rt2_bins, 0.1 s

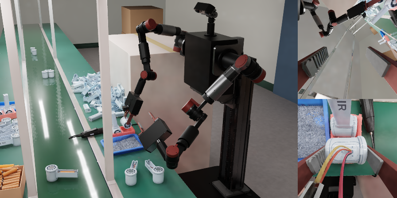R 438 -158 100, 38 -4 -92, 1 -100 5, 64. L 441 185 242, 8 -94 33, 69 -18 -70, 70. Camera 943 1615 903, -32 -88 -34, -94 34 0

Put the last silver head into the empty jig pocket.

0 129 128 126 128 128 128 169 128 128 128 128 128 128 0
